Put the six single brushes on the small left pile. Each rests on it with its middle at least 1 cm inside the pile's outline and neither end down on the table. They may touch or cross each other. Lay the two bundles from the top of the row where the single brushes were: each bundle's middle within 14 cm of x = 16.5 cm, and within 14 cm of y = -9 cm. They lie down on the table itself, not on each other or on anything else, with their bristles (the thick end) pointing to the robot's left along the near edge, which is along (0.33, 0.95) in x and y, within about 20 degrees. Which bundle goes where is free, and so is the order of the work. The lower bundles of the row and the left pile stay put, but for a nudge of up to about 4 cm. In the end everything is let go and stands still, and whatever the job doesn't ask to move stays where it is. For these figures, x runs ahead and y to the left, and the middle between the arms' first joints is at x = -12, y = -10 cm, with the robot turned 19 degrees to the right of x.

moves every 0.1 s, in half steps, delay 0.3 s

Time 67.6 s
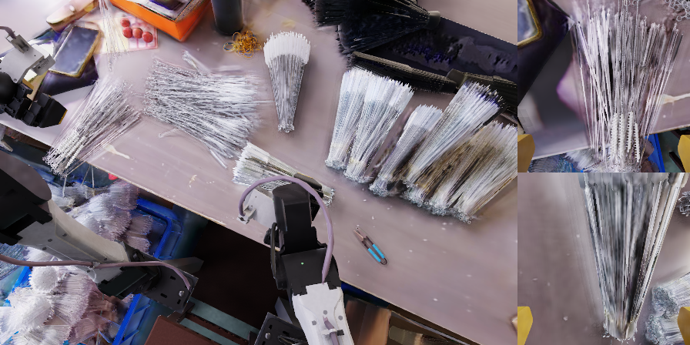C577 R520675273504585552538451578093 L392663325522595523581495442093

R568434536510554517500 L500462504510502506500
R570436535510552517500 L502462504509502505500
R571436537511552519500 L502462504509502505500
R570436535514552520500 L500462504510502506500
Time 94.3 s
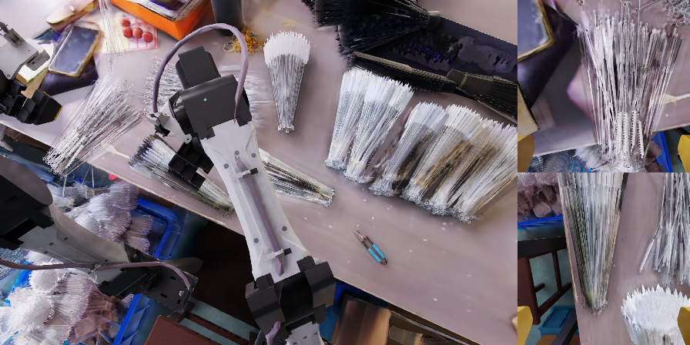C577 R475655292471596498548516586093 L391658325520594527580500440093

R497450499515498504500
R496450500515498504500
R497450499515498504500
R497450499515498504500
R497450499515498504500
R497450499515498504500
R497450499515498504500
R497452499513498505500
R496454500513498505500
R496456500513498505500
R496456500513498505500
R496456500512498503500
R496456500512498503500
R494456501513498505500
R496460500513498505500
R495460498512498503500
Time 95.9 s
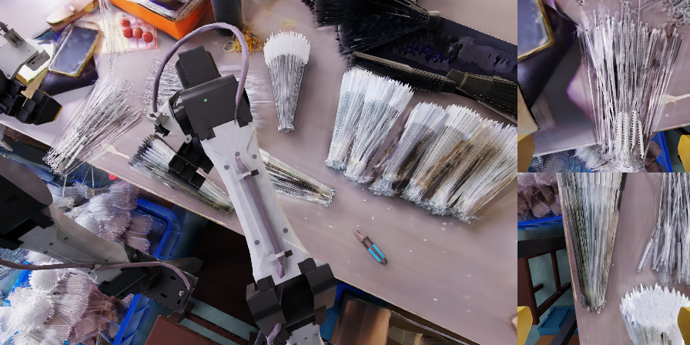C577 R475654292471596500548515586093 L391658325520594527580500440093

R496460497511498504500
R496460497511498504500
R495460498511498504500
R495460498511498504500
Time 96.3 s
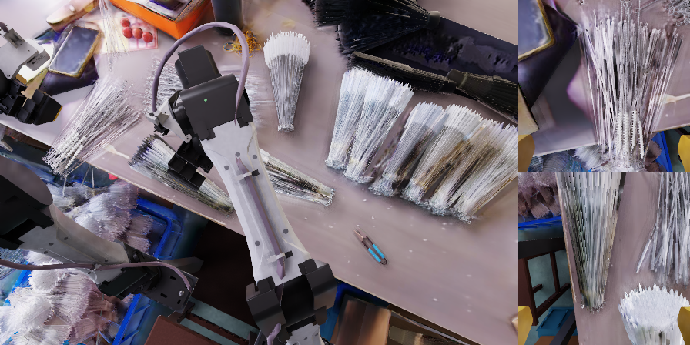C577 R475654292471596500548515587093 L391658325520594527580500440093

R496460500513498505500
R496460500513498505500
R496462497511498504500
R496462497511498504500
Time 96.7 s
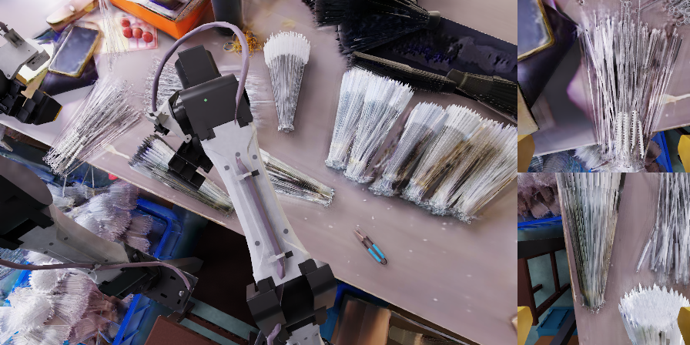C577 R475654292471596500548515587093 L391658325520594527580500440093

R496462497511498504500
R496462497511498504500
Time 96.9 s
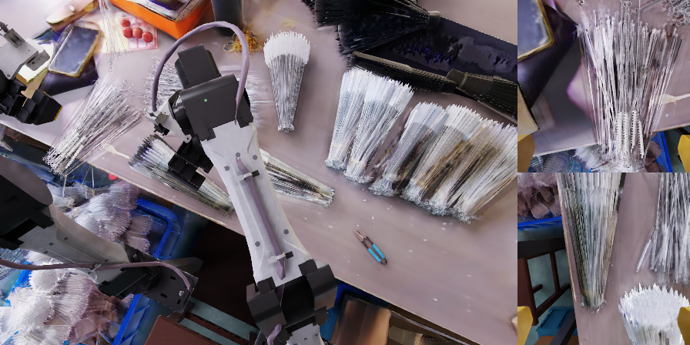C577 R475654292471596500548515587093 L391658325520594527580500440093

done
